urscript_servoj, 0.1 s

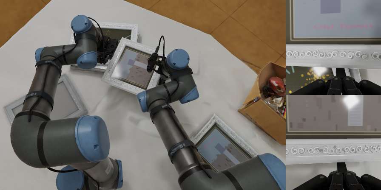R joints -53 -105 -104 -49 92 -49, 560 13 147, 15 15 -98, 99 -9 14, 1. L joints -67 -103 -103 -61 77 118, 588 296 147, 12 -19 -98, -99 10 -14, 1. Camera 125 -14 1148, 30 9 -95, 28 -96 0
servoj([-0.9292, -1.8285, -1.8188, -0.8492, 1.6096, -0.8558]) # right
rq_move(253) # right
servoj([-1.1615, -1.8034, -1.8013, -1.0721, 1.3491, 2.0658]) # left
rq_move(253) # left

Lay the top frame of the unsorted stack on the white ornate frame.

servoj([-0.9375, -1.8012, -1.8529, -0.8353, 1.6176, -0.8577]) # right
rq_move(254) # right
servoj([-1.1856, -1.7864, -1.8244, -1.0656, 1.3414, 2.0554]) # left
rq_move(254) # left
